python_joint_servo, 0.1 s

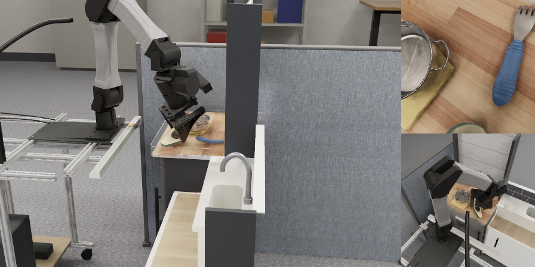R joints -30 92 53 -49 -32 -61, 241 -77 36, 30 43 -85, 55 -81 -21, 74. Camera 474 -1363 513, -12 93 -35, 99 13 0
arm.servo_j([-0.532, 1.607, 0.931, -0.852, -0.550, -1.062])
arm.gripper.move(0.074)

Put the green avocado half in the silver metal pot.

arm.servo_j([-0.521, 1.612, 0.893, -0.807, -0.548, -1.044])
